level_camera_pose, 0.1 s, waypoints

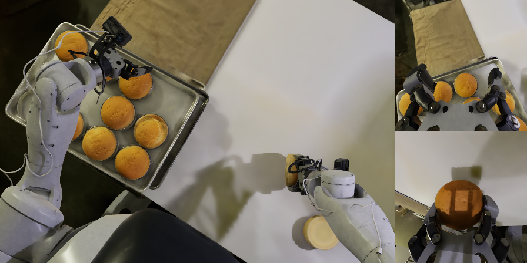R 300 1124 50, -14 95 27, 3 28 -96, 89. L -170 952 368, 60 57 56, 69 0 -73, 120. Camera 1155, 0 99 15, 100 0 0
R575781262486595527503528404089 L458738342560557556569500427120

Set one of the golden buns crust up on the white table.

R569781259500594535527534410086
